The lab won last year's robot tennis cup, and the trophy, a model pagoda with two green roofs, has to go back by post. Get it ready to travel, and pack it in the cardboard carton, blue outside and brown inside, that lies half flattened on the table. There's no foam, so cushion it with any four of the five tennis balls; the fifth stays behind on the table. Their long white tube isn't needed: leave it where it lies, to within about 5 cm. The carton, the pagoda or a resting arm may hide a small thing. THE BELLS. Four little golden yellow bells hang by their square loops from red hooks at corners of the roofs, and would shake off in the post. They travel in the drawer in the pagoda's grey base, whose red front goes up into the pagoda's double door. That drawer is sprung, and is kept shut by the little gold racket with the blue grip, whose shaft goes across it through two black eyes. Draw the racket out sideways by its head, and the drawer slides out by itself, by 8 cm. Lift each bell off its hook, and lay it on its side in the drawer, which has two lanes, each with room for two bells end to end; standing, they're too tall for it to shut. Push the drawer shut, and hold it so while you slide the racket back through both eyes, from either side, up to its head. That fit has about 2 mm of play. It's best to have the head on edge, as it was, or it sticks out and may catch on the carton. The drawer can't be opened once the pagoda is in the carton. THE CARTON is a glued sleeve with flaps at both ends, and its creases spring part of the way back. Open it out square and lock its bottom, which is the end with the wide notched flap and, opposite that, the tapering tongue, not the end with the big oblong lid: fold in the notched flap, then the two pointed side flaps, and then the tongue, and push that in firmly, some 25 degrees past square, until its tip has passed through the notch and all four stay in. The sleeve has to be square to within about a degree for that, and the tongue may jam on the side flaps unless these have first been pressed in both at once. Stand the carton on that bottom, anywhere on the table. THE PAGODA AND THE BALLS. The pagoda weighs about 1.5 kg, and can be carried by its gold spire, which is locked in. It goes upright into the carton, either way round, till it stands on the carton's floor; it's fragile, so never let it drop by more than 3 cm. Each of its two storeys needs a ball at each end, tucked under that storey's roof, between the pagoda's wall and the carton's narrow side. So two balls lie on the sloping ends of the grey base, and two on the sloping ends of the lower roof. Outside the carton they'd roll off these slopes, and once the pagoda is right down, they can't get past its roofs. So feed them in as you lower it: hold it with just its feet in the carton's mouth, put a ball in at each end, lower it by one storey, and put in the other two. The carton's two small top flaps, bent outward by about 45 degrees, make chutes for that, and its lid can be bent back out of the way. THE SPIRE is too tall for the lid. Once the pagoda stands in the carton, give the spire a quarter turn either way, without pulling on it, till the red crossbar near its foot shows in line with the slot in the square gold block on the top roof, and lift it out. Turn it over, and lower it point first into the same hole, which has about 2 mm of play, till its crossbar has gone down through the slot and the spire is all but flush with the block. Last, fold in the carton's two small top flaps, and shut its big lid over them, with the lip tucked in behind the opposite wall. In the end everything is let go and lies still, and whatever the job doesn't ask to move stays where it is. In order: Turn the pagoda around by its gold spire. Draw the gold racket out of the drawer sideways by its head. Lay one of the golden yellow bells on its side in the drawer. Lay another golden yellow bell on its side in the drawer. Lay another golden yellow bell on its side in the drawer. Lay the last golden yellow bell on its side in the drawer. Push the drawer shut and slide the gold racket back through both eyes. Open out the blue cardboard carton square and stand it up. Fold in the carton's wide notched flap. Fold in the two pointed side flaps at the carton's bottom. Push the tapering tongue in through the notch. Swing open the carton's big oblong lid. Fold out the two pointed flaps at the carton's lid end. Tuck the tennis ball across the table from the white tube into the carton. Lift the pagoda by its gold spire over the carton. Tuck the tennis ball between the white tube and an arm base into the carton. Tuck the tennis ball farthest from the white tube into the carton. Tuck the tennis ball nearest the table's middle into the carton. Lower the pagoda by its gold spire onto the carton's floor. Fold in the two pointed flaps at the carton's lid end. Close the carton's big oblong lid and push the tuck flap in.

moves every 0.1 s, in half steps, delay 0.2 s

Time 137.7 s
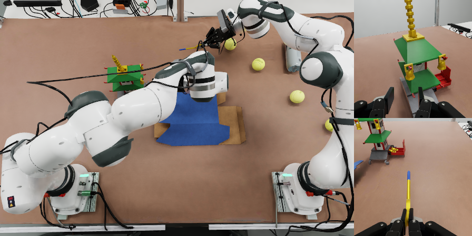C570 R530737439418556486484501599007e625652346 L468721372410538521526509596043e445645294

L492470518514506504500
L492466520512506502500
L492466520512506502500
L494466518512508502500
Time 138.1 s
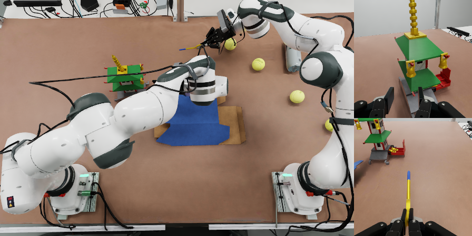C570 R530737439418556486484501599007e625652346 L468723372410536523526505596043e446646293

L494470512508506502500
L494478502504504500500
L494484496
L494490496
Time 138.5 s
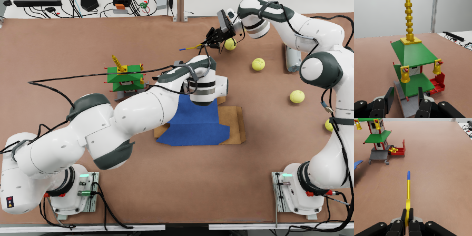C570 R530737439418556486484501599007e625652346 L467720375410534527529501596043e446645292

L494496498
L496500500
hold
L502504500
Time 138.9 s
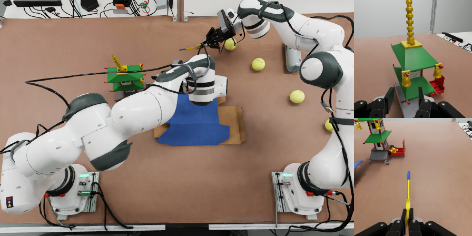C570 R530737439418556486484501599007e625652346 L467718374410534527529501596043e445642291

L502504500
L504504500
L504504500
L504504500
L504504500
L504504500
L502502502
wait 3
L484508508
L468514510
L468514510
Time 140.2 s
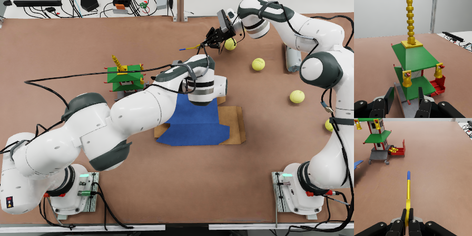C570 R530737439418556486484501599007e625652346 L466718374410535527529501596043e444642291

L460514508502500502500
L460510504
L462506502
L470500498
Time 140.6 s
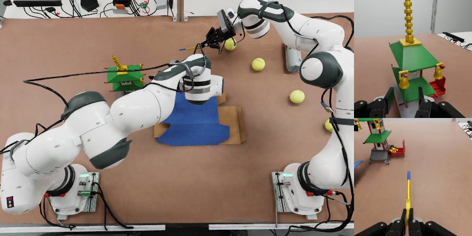C570 R530737439418556486484501599007e625652346 L463721376410534527529500596043e444642292

L472494496
L472492498
L474492498
L472494498
